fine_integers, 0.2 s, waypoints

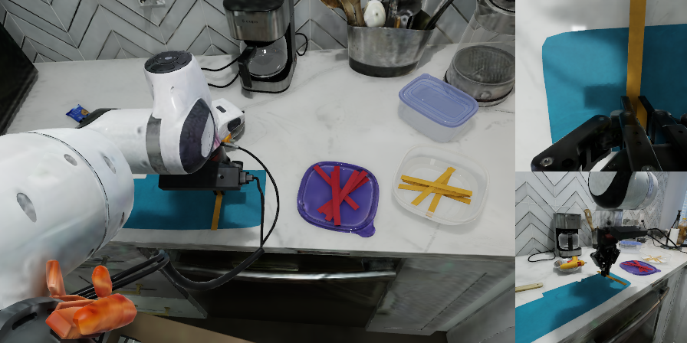R 391 78 50, 0 0 -100, -19 98 0, 11. Camera 27 -191 702, 53 25 -81, 26 -96 -12
39104,7829,5012,2984,-31234,65,1147

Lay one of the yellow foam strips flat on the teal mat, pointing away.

38388,9710,3195,2841,-31313,32,0
